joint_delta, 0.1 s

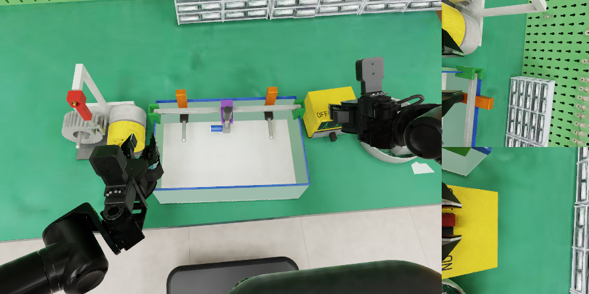R joints -35 -53 49 -93 -86 38 -34, 565 -299 132, 65 3 -76, 5 -100 0, 32. L joints -42 66 -90 -121 70 -20 52, 483 201 211, 94 -10 -32, -6 -99 12, 39. Camera 151 58 862, 41 -4 -91, -10 -99 0

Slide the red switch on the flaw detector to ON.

R501520494525521507512499 L482546509485538522472501
